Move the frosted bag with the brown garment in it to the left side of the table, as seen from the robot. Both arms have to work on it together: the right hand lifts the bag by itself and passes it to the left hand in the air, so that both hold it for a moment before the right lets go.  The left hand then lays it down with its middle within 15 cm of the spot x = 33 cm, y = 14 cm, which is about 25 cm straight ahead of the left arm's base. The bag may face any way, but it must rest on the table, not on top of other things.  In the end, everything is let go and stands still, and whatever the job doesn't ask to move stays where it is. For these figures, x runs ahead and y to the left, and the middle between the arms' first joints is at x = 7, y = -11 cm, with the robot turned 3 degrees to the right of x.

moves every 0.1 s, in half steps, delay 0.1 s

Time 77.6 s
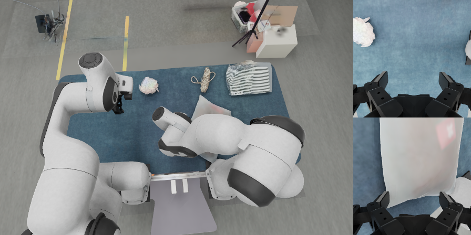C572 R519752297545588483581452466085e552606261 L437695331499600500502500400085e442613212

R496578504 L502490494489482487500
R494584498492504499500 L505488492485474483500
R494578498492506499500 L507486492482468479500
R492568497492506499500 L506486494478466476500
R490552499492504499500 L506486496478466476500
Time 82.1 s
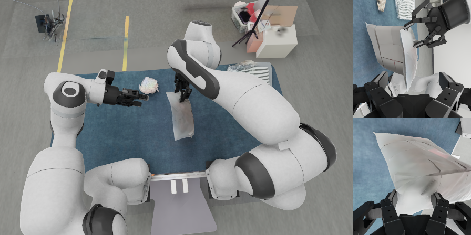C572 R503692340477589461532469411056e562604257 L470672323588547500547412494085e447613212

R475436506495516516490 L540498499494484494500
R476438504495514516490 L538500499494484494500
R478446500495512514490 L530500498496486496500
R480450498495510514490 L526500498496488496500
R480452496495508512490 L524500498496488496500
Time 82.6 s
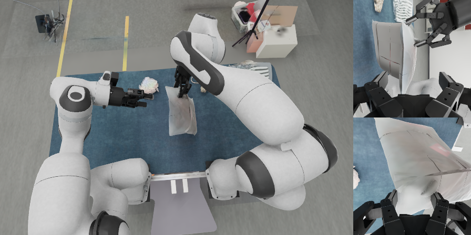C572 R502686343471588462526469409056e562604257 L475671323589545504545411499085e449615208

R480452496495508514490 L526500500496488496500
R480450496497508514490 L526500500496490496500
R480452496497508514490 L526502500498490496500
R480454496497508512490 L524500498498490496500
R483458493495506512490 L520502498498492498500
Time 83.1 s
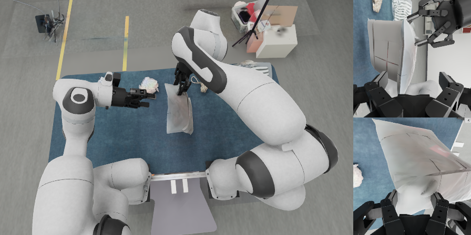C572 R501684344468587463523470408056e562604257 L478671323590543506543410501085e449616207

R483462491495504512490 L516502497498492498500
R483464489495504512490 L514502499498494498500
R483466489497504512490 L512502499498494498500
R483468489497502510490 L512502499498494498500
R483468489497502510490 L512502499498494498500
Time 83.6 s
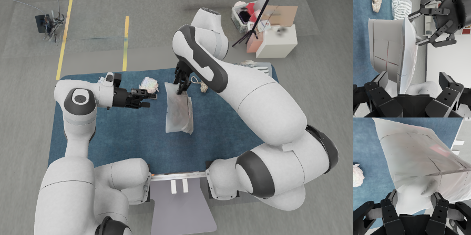C572 R501682344467587463523469408056e562604257 L479671323590543506543410502085e450617206

R487472489497502508490 L510502499
R492480493 L506500498
R496490496 L504500498
hold
R500504500
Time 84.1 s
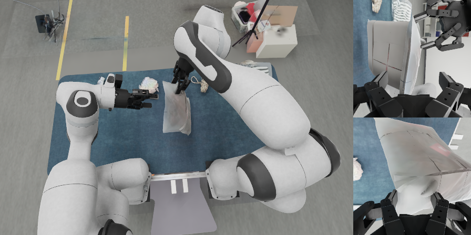C572 R499678343463585463523469408056e563604256 L480671322590542508542409504085e451618204

R500506502
R500506502
R500506502
R500506502
R500506502
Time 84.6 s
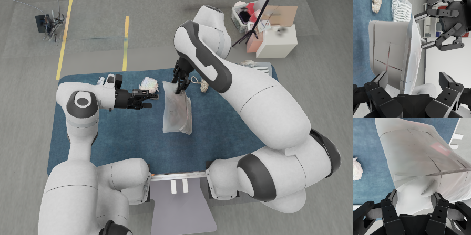C572 R499678343463585463523469408056e563604256 L480671322590542508542409504085e451618204

R500506502
R498506502
R498504502
R498504502
R498502504
R498502504
R498502504
R498502504
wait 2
R498498504
R498498504
R498498504
hold
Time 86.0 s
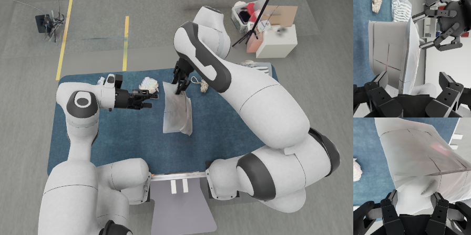C572 R499679343464585462523469408056e563604256 L480671322590542508542409504085e451618204

hold
hold
hold
hold
L524512500506502500500
L544524497510504501500
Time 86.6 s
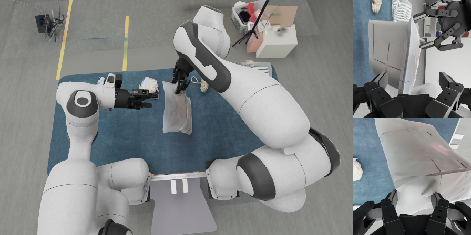C572 R499679343463585463523469408056e563604256 L480671323590542508542409504085e450618204

L556534496512506501500
L547536492510506501500
L539534491508504501500
L529530494
L526526496
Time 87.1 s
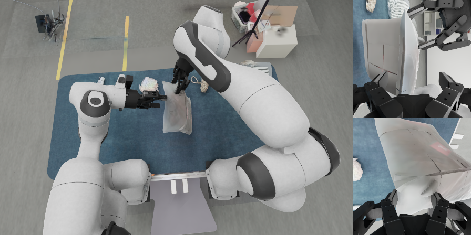C572 R499679343463585462523469408056e562604256 L490675323590542507542409499085e449618204

L522524496
L516520495
L514518495
L514516497
L514518497
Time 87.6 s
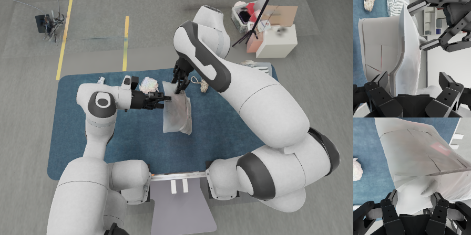C572 R499679343463585462523469408056e562604256 L494677323590542507543410498085e449618204

L510516497e510504497
L506516496e512504497
L504516496
L498514498504498500460
L494512500504498500460
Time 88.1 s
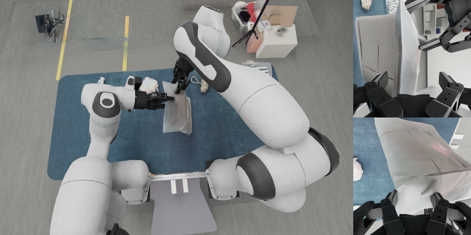C572 R499679343463585462523469408056e563604256 L497678323590542506542409498084e450618204

L492512499504498500460
L492510499502498500460
L492508499502498500460
R498502496 L494502500502498498460
R498502494 L496498500502500498466
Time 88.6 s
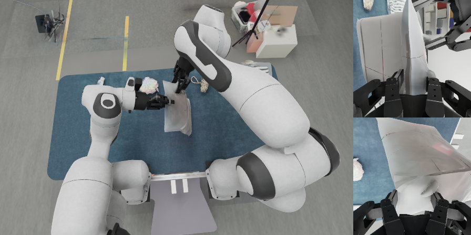C572 R499679344463585463522469408055e563604256 L496680323590542507543410498030e450618204

R498502494 L498498500502500500470
R498502494 L498498500502498500471
R498502494 L498498498500498500471
R498502494
R498502494
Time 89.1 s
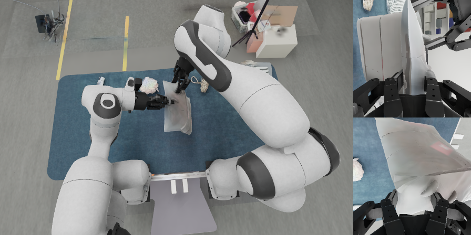C572 R499679344463585463522469408055e562604256 L496680323590542507543410497030e450618204

R498502494
R498502494
R500502496
R500502496
R500502496
R500502496
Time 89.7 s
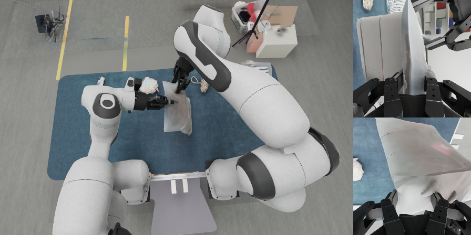C572 R499679344463585463523469408055e562604256 L496680323590542507542409497030e451618204

R500502496
R500502496
hold
L500496502
L500496504
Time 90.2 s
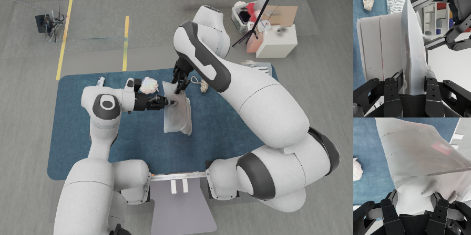C572 R499679343464585462523469408055e562604256 L496680322590542507543410497030e451618204

L500496504
R502500498500500500530 L500496504
R504498500500500500530 L500496504
R504494500500500500530 L500496504
R508490507502500500521 L500496502
R517474519502502500509 L478508494
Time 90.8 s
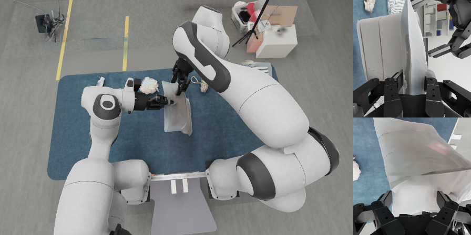C572 R498679342464585461524468408085e563604256 L495680323590543509543410498030e451618204

R528458530 L457520491
R543444537 L431536487
R559438545 L411550481
R569442547 L406558475500508498490
R579452546506502498500 L406562475500510498490
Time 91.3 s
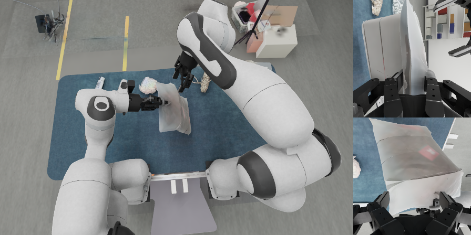C572 R503671344463584460524467409085e563604257 L485684323590543512543410499030e452618205

R583462545506500498500 L410566475498512498490
R583470543506500496500 L412564475498512498490
R575478538506500496500 L414566475496512498490
R566482533504500496500 L414566473494510498490
R556486530504498496500 L414564473494510498490
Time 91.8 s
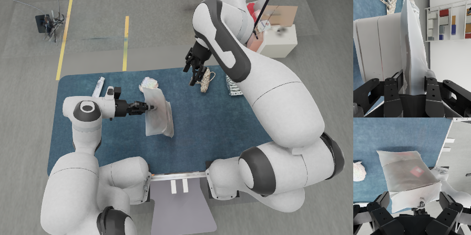C572 R513665347462584461523467408085e564604257 L470694322589544513544410499030e451613213

R546492528504498496500 L414562473494510498490
R540494527506498496500 L412562473494512498490
R536496527506498496500 L412562473492512497490e457460611
R532498527504498496500 L412564473492512495490
R528498524 L412568473492512495490
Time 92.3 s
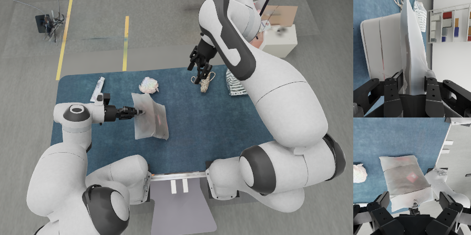C572 R517664348462584461523467408085e565604257 L455704320588545515545411502030e447608224

R526498524 L414570469492514495490
R526500526504498496500 L416574469492514497490
R526500526506498496500 L416578467492514497490
R520500524 L418580468492514499490
R513500519 L418584466494514502490
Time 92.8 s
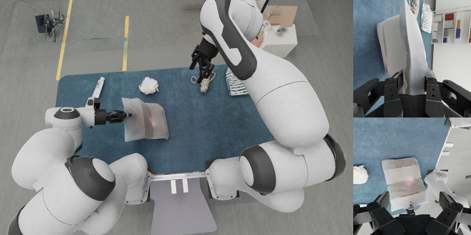C572 R519664349463585462523469408085e565604257 L441714319588545514545411505030e440605239

R505502512 L419588464494514502490
R500504506 L419592464496514504490
R498504502 L439574465496514502490
L441576465496514502490
L439578463496514502490
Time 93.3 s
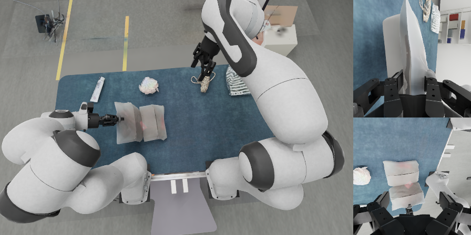C572 R520664351464585462523469408085e565604259 L429725318587547514547412506030e430605253

R498498498 L433586461496514504490
R498498498 L447570460496514502490
R498498496 L445576458494516502490
R498498496 L443580457496516502490
R498500496 L439586457496516502490
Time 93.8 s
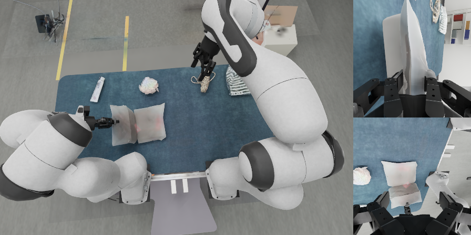C572 R520664351464585462523469408085e565604259 L419735317585550515550414506029e423608264

R498500496 L437594457496516502490
L437606455494516502490
L449600456494516502490
L457594459494516498490
L465586461494516496490
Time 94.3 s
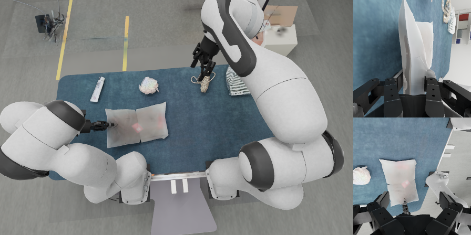C572 R520664351464585462524469408085e565604259 L408747316584553514552415506030e414613275

L471572464496514496490
L477562466498512496490
L484548469498512496490
L490538471500510496490
L494528471500510496490
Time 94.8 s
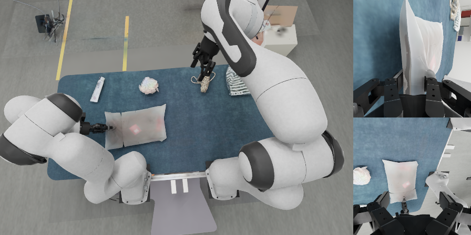C572 R520664351464585462524469408085e565604259 L404755314584553511552415507030e409619282

L498524474500508496490
L498520474500508496540
L498520474500508496540
L496520474500508496540
L494520471500510496540
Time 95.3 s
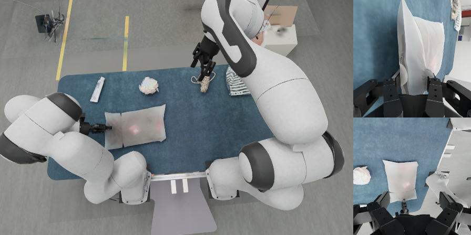C572 R520664351464585463524470408085e565604259 L403755314584553511552415506051e408620283

L488518473498508496534
L480514474498508496522
L464508473498508496509
L448504470498510496500
L433490465498510496500
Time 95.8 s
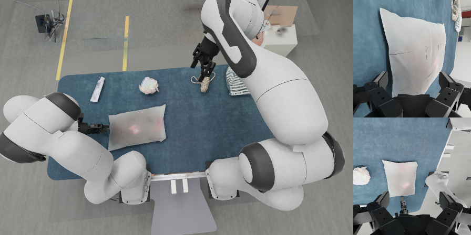C572 R520664351464585462524469408085e565604258 L399756315584553513553415506085e406621283

L421476460496512496500
L441482459496512496500
L455470460494512496500
L471466462492512495500
L479462464492512495500
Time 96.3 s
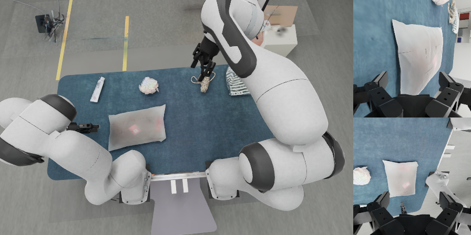C572 R520664351464585463523470408085e565604258 L387750314584552514552415504085e403621282

L485464465492512497500
L489464465490510497500
L495466465490510499500
L499468466490508499500
L501470466492508499500
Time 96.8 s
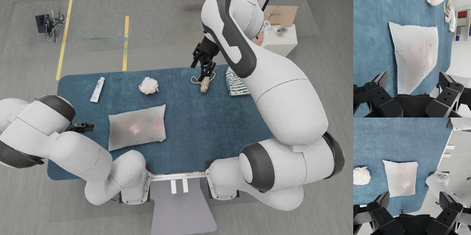C572 R520664351464585463523470408085e565604258 L384744314585552513552414503085e404620280

L503472464492508497500
L503478464492508497500
L503480464490508497500
L503480464490508499500
L503484464490508499500
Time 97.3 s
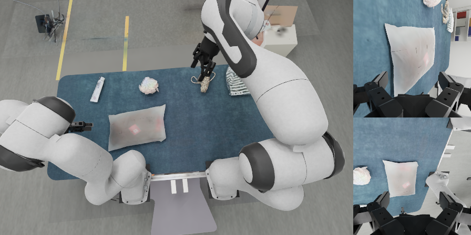C572 R520664351464585463523470408085e565604258 L384740314585551513551414503085e405619279

L505488464490508499500
L505492464490508499500
L507496464490508497500
L507496464490510497500
L507498464490510497500
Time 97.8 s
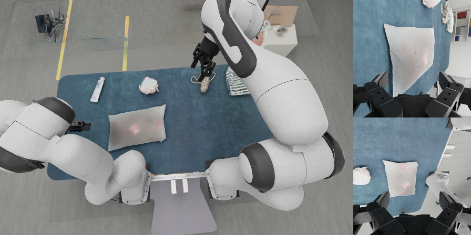C572 R520664351464585463523469408085e565604258 L384739313585551512551414503085e405618278

L504498470492506499500
L501498482
L503498492
L504498498
L504500500
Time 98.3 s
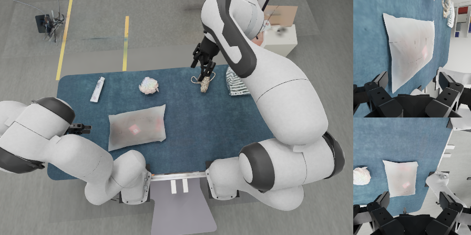C572 R520664351464585463523469408085e565604258 L384739309585551508551414505085e405618278

L504500500
L504502500
L504502500
L504502500
L504502500
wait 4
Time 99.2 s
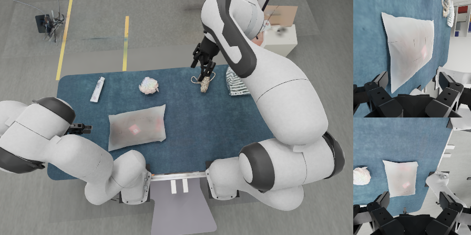C572 R520664351464585463523469408085e565604258 L384739309586551508551414505085e406618278

hold
hold
hold
hold
hold
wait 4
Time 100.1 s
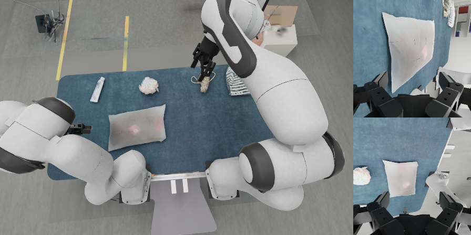C572 R520664351464585463523469408085e565604258 L384739309585552508551414505085e406618278

hold
hold
hold
hold
hold
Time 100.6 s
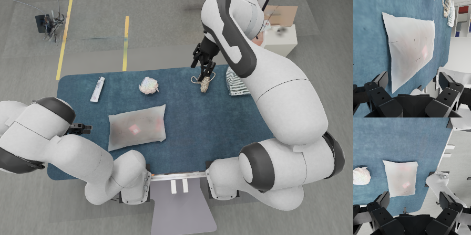C572 R520664351464585463523469408085e565604258 L384739309585552508551414505085e406618278

done
